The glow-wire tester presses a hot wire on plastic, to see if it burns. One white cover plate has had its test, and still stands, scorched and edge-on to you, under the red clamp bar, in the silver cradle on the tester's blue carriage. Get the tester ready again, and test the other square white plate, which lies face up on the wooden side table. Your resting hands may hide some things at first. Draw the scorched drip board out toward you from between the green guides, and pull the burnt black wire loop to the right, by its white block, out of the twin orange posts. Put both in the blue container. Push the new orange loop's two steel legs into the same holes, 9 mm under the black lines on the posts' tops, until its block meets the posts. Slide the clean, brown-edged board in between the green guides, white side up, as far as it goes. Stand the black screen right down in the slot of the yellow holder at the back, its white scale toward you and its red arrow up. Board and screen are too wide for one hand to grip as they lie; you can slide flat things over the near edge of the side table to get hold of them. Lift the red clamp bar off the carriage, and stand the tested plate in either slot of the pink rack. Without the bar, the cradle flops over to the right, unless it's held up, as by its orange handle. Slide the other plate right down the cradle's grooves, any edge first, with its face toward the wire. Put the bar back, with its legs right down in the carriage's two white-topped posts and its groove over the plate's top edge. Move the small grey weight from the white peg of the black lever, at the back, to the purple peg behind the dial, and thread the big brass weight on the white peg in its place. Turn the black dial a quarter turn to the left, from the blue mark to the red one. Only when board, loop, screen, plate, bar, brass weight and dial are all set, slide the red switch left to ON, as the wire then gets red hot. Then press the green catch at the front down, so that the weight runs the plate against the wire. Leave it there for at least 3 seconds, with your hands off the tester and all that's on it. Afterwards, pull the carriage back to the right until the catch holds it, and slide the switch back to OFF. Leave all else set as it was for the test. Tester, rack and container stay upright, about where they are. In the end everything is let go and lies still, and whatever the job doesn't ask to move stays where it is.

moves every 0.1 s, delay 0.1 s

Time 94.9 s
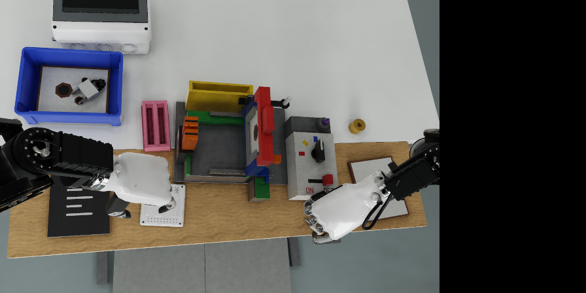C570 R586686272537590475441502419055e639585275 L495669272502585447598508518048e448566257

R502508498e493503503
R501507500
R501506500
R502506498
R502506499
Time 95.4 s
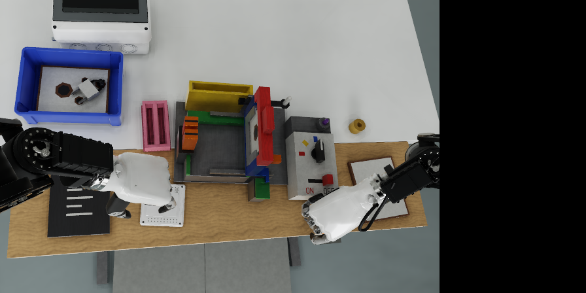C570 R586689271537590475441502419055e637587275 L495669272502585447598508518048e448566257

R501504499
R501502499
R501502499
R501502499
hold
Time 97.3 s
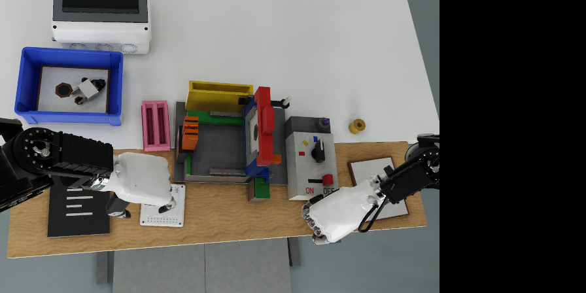C570 R587688271537589474441502419035e637586275 L495669272502585447598508518049e448566257

R480489499500506502490
R470493497500508503490
R465494496500508504490
R475495496500505503490
R476497496500506502490
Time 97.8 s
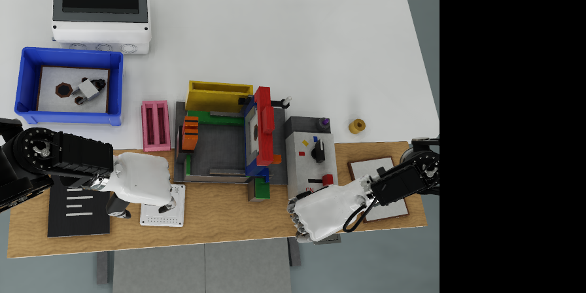C570 R575683270531591471432499427035e636584276 L495669272502585447598508518049e448566257

R469497497500508503490
R472497495499506503490
R472501495498507501490
R466503496499509501490
R471502494499507501490
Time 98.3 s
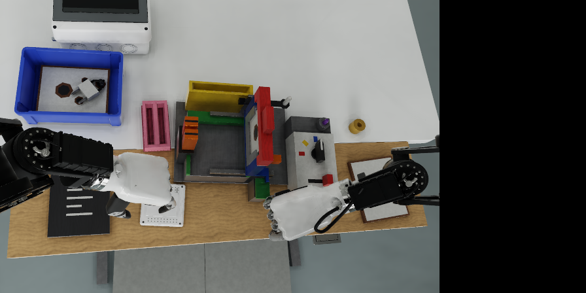C570 R561683270523591467422497438035e631587277 L495669272502585447598508518049e448566257

R472504494498508500490
R467507497499511499490
R473506496499508499490
R473504496499509498490
R468505499499513497490
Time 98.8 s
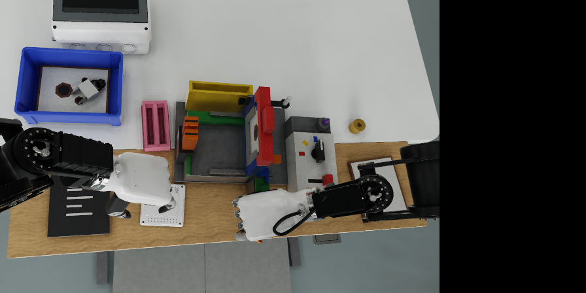C570 R547685270519590462412498452035e623592278 L495669272502585447598508518049e448566257

R474503496499509499490e487516497
R478501496499508499490e490515496
R479501498499510498490
R480500496499508499490
R484501496499507499490
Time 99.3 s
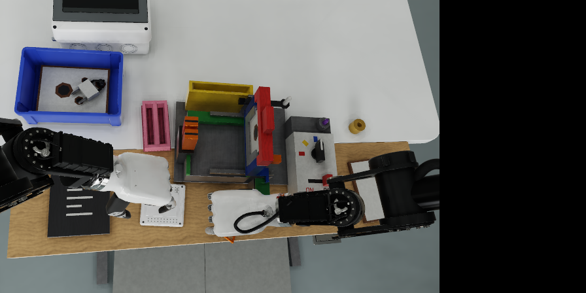C570 R535686270515589458405501469035e616599277 L495669272502585447598508518049e448566257

R486501497499506499490
R489501497499504500490
R493504498e500512495
R497506499500502500490e502513494
R499507498
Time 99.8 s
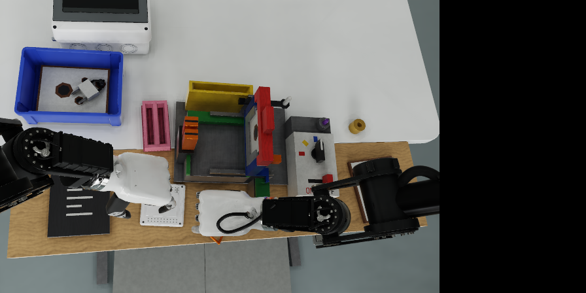C570 R529687269512589456403502477035e612602276 L495669272502585447598508518049e448566257

R499505498
R499505498
R499507498
R500506499
R500503498e503507496
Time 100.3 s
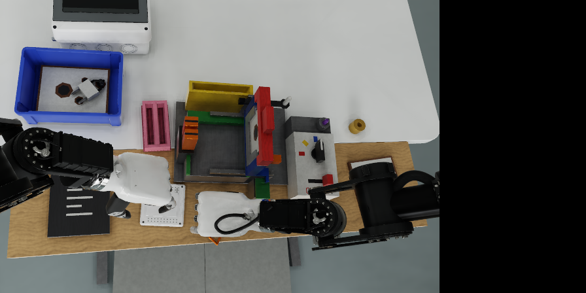C570 R529690269512589456402502478035e612605275 L495669272502585447598508518049e448566257

R499501498e503506497
hold
hold
hold
R500500500500500500521
R500500500500500500521
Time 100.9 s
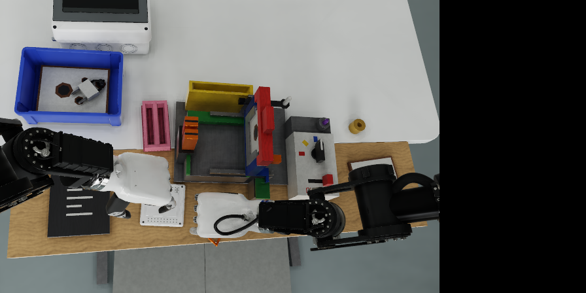C570 R529690269512589456403502478035e613607274 L495669272502585447598508518049e448566257

R500500500500500500517
R500500500500500500505
hold
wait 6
R500488502
R500476504
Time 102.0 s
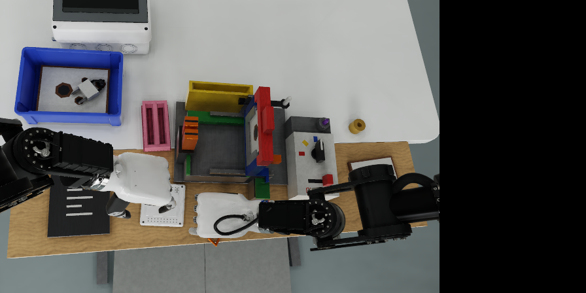C570 R529690269512589456403502478046e613607274 L495669272502585447598508518049e448566257

R499468504 L508512502502496504500
R500467502501501500500 L516524504504493508500
R504465501502503500500 L522519497501498505500
R507464501502504501500 L523510495
R508468500502503501500e517491501 L520505498
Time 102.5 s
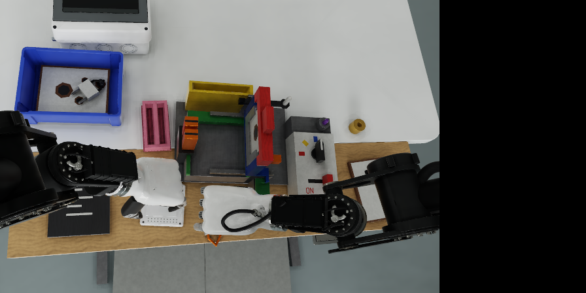C570 R530674269511589456402502481046e618598277 L501676273499586450596515524049e452569261

R511469504503503502500e520491500 L520503494498502499500
R514469505502505503500 L523502492497502498500
R516471507502505502500 L523502492497503498500
R519473510502506503500 L524504491498503498500e507511504
R523475513502508504500 L527505490499502499500e508513505
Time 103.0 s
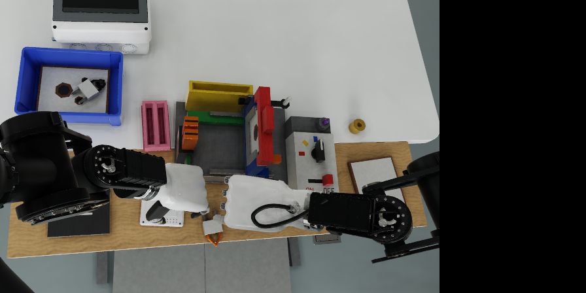C570 R537658271504591458401499488046e628593277 L512677271500585447597513520049e457572265

R523478513501508503500 L525507488498502499500
R525483514500508503500 L529508496498503499500
R529486516500508504500 L532510505
R530490515500509503500 L532509506500502499500
R531495516500509502500 L519506502
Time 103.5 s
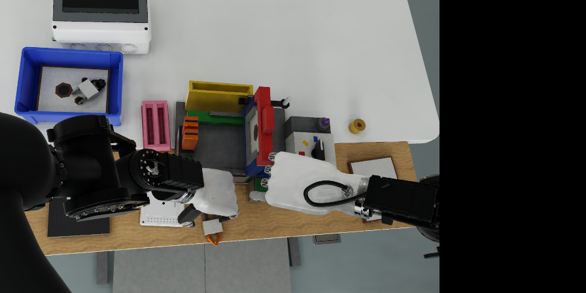C570 R550649278493591459400493502046e644587271 L526681270499584446598512517049e464578268

R532499516499509502500e530496478 L506502499
R533502515499509501500e528497477
R532506515499509500500
R531508516499508500500
R531509516499508500500
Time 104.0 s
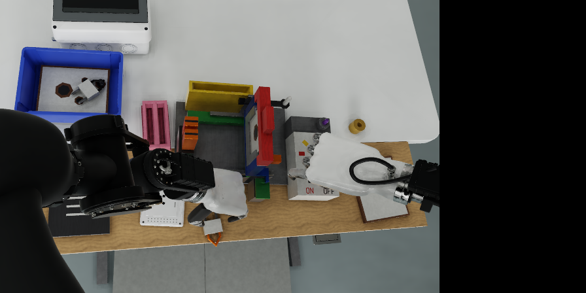C570 R565649286485590460402491517046e657584261 L529682270499584446598511516049e466580269

R531512517499509499500
R530514519500509498500
R529514519500508498500
R526514519500508498500
R525515521500509498500
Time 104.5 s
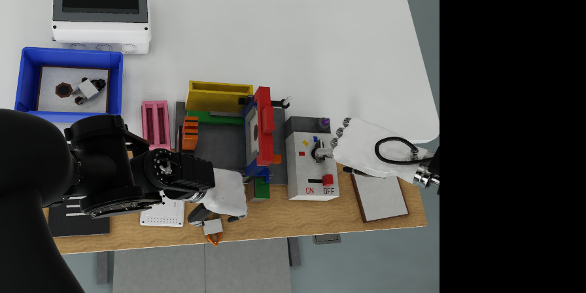C570 R580655296481591463405493531046e663582255 L529682270499584446598511516049e466580269

R524515521500509498500
R523516522500509498500
R522517522501509499500
R520518522500508499500
R521519522500509498500
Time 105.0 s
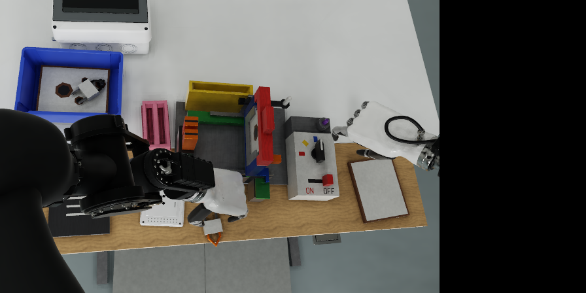C570 R592663308478592467411495546046e663584254 L529682270499584446598511516049e466580269

R519518522500509498500
R519518521500509498500
R519519521500510499500
R520520520500510499500
R518518519500508499500
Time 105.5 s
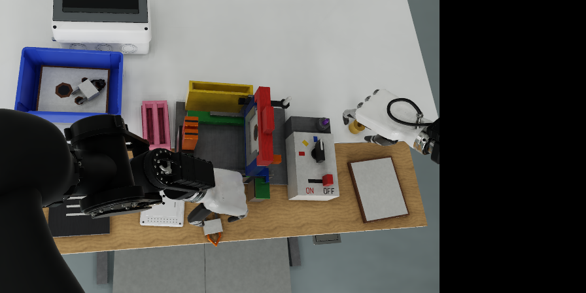C570 R604672319476593472420498560046e660588256 L529682270499584446598511516049e466580269

R510511512500505499500
R508508509500504499500
R510508509500505500500
R510507509500504500500
R507506507500503500500
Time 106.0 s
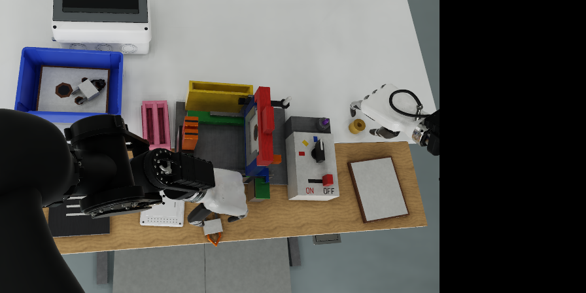C570 R610678325475593474426499568046e658592258 L529682270499584446598511516049e466580269

R505505506
R504504504500502500500
R503503503
R502503503500502500500
R502503503
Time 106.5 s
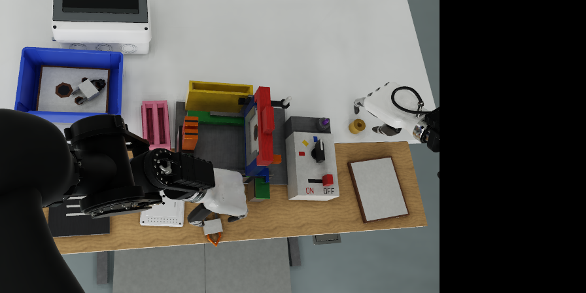C570 R614680328475594475429500571046e657593258 L529682270499584446598511516049e466580269

R502502503500502500500
R502502503
R501502502
hold
hold
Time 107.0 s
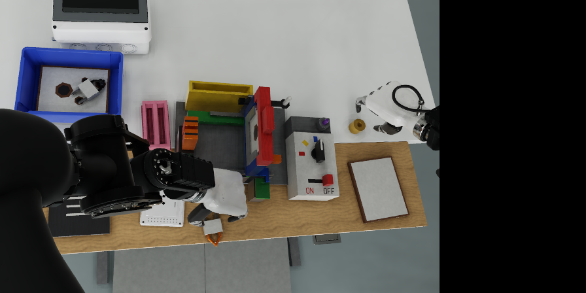C570 R616681330475594475431501572046e657594259 L529682270499584446598511516049e466580269

R498500500
hold
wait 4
L500507499
L500512498500502499500
L500514496
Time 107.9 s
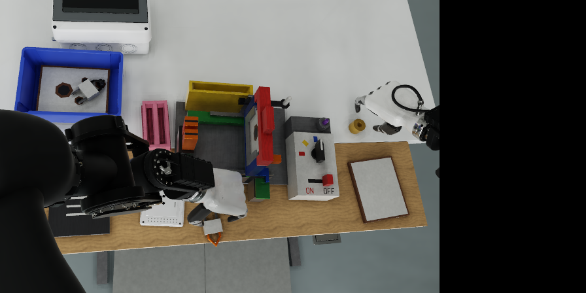C570 R615681330475594475431500572046e657594259 L529683270499584446598511516049e467581269

L500509497
L500507497
L500507498
L500507498
L500506499
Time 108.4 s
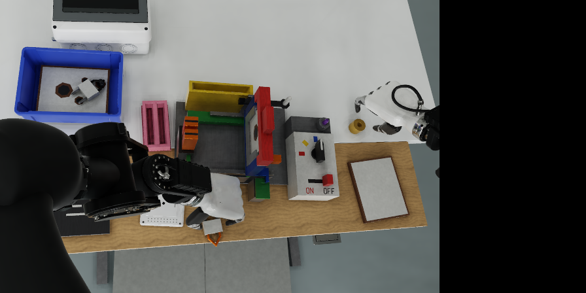C570 R615681330475594475431500572046e657594259 L529687269499584446598511515049e468585269

L500505499
L500505498
L500505498
L500505499
L500503500
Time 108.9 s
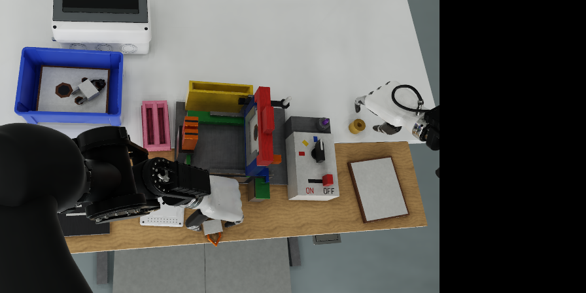C570 R615681330475594475431500572046e657594259 L529690269499584446598511515049e468587269

hold
hold
hold
L500501499500501500460
L500501499500501500460
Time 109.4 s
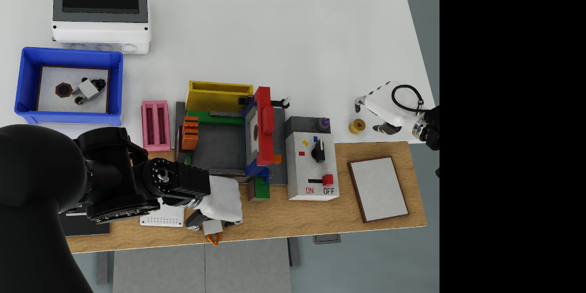C570 R615681330475594475431500572046e657594259 L529690269499584446598511515042e469587269

L500500500500500500468
L500500500500500500468
L500500500500500500468
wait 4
L500489500
L500477500
